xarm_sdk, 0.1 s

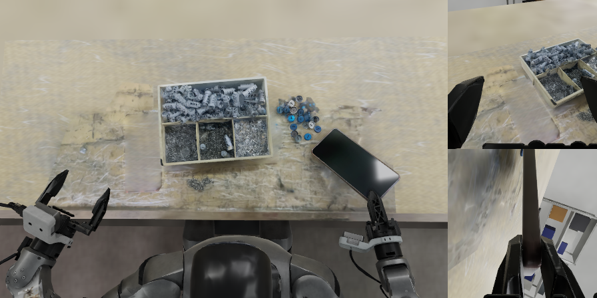R 147 -293 87, 94 10 -32, 28 28 92, 13. L 164 277 227, 88 -37 -29, -38 -93 3, 82. Camera 151 4 860, 13 3 -99, 1 -100 -3
right.set_servo_cartesian([146.6, -293.2, 87.4, 109.1, 13.6, 101.0])
right.set_gripper_position(135)
left.set_servo_cartesian([164.2, 277.3, 227.2, 174.9, -72.9, -17.3])
left.set_gripper_position(850)

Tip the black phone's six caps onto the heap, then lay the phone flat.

right.set_servo_cartesian([123.1, -314.7, 79.3, 102.3, 9.8, 94.6])
right.set_gripper_position(0)
left.set_servo_cartesian([164.2, 277.1, 227.2, 174.9, -72.9, -17.4])
